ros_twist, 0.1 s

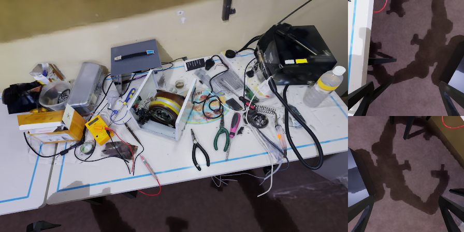R 565 -166 94, 31 36 -88, 91 -37 17, 99. L 633 184 85, 32 -32 -89, -88 -46 -15, 96. Base. Camera 745 -194 697, 51 20 -84, 22 -97 -9

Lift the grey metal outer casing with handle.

right_twist: {linear: {x: 0.001, y: 0.074, z: 0.197}, angular: {x: -0.22, y: 0.28, z: 0.68}}
right_gripper: {position: 0.091}
left_twist: {linear: {x: 0.040, y: 0.012, z: 0.196}, angular: {x: 0.25, y: 0.22, z: -0.50}}
left_gripper: {position: 0.083}
cmd_vel: {linear: {x: 0.000, y: 0.000}, angular: {z: 0.00}}
